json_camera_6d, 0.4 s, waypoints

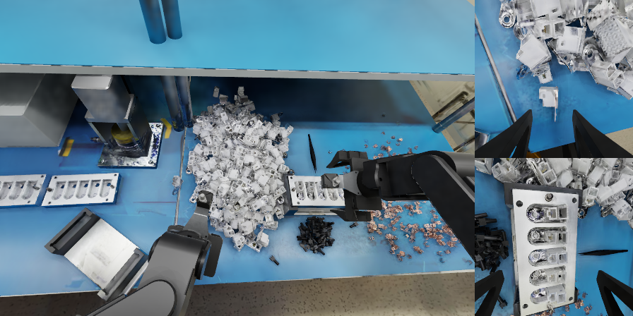R 227 71 517, -33 22 92, 1 -97 24, 100. L -82 187 471, -1 28 96, 97 23 -6, 43. Camera 553, 8 -50 -86
{"right": {"position": [0.227, 0.071, 0.517], "rotation": [-0.944, -0.090, -0.317, 0.012, -0.971, 0.240], "gripper": 0.100}, "left": {"position": [-0.082, 0.187, 0.471], "rotation": [0.237, -0.932, 0.274, 0.971, 0.229, -0.061], "gripper": 0.043}}

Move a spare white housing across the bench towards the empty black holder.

{"right": {"position": [0.223, 0.076, 0.526], "rotation": [-0.948, -0.093, -0.305, 0.012, -0.966, 0.257], "gripper": 0.100}, "left": {"position": [-0.083, 0.186, 0.471], "rotation": [0.237, -0.933, 0.272, 0.971, 0.230, -0.059], "gripper": 0.044}}
